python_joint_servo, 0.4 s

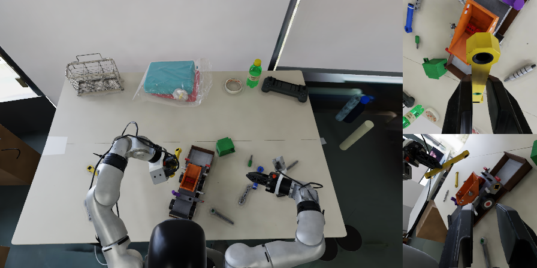R joints -64 -95 84 20 110 29 71, 286 -218 160, 43 86 -26, 48 -46 -74, 22. L joints -115 46 -117 43 -27 -69 -50, 323 46 175, 2 -47 -88, -11 88 -47, 14. Camera -5 -37 995, 48 -2 -88, -3 -100 1
right.servo_j([-1.110, -1.656, 1.466, 0.341, 1.927, 0.500, 1.234])
right.gripper.move(0.022)
left.servo_j([-2.009, 0.806, -2.042, 0.749, -0.475, -1.196, -0.881])
left.gripper.move(0.014)

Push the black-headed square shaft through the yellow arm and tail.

left.servo_j([-1.934, 0.683, -1.935, 0.691, -1.143, -0.690, -1.140])
left.gripper.move(0.000)
